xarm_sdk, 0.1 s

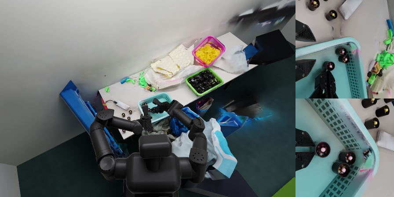R 577 -9 28, 19 59 -78, 95 -31 -1, 11. L 474 56 140, 65 12 -75, 19 -98 1, 37. Camera -103 25 1388, 51 0 -86, 1 -100 0
right.set_servo_cartesian([576.6, -9.5, 27.9, -179.5, -38.5, 71.6])
right.set_gripper_position(87)
left.set_servo_cartesian([474.1, 55.7, 140.1, 179.3, -41.0, 11.3])
left.set_gripper_position(289)

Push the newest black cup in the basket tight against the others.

right.set_servo_cartesian([581.8, 6.2, 28.2, -179.8, -38.4, 71.7])
right.set_gripper_position(79)
left.set_servo_cartesian([442.5, 71.6, 132.4, 179.5, -43.1, 9.7])
left.set_gripper_position(298)
